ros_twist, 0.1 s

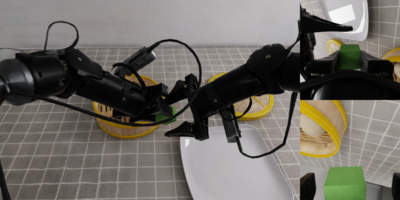R 315 -9 156, 13 70 -70, -97 -5 -23, 74. L 318 12 167, 19 -70 -69, 16 72 -68, 31. Camera 6 37 532, 69 0 -72, 0 -100 0

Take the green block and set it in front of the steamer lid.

right_twist: {linear: {x: 0.000, y: -0.003, z: 0.007}, angular: {x: 0.00, y: 0.00, z: 0.00}}
right_gripper: {position: 0.062}
left_twist: {linear: {x: 0.000, y: 0.000, z: 0.000}, angular: {x: 0.00, y: 0.00, z: 0.00}}
left_gripper: {position: 0.015}
